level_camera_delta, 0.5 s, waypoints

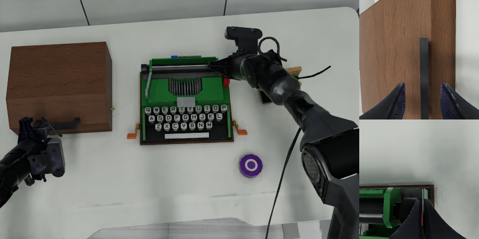R 126 859 483, -17 85 50, 98 17 4, 0. L -292 831 293, 21 65 73, 3 74 -67, 33. Camera 946, 0 93 37, 100 0 0

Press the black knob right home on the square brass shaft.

R497503500501500500500 L500500500500499500501
